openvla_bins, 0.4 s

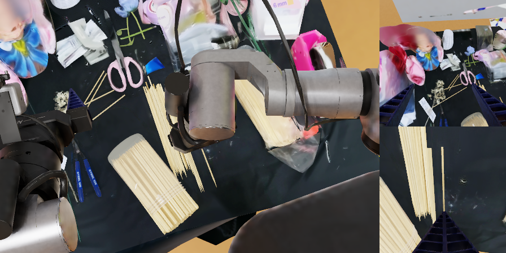R 23 37 978, -7 24 97, 93 -33 15, 1. L -244 -44 792, -15 -66 74, 98 -21 2, 103. Camera 1009, 0 -21 -98

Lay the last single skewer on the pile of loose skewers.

103 119 134 126 125 133 0 128 128 128 128 128 128 255
